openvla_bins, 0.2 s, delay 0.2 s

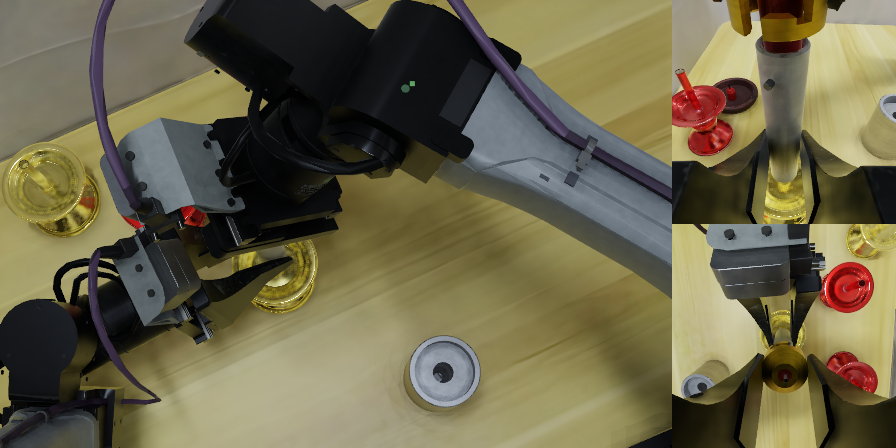R -64 -5 742, -58 42 70, -39 -89 22, 35. L -55 20 849, 88 -46 5, 46 86 -22, 24. Camera 958, 0 -23 -97

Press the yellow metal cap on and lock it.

128 129 128 128 128 127 71 128 128 128 128 128 128 38
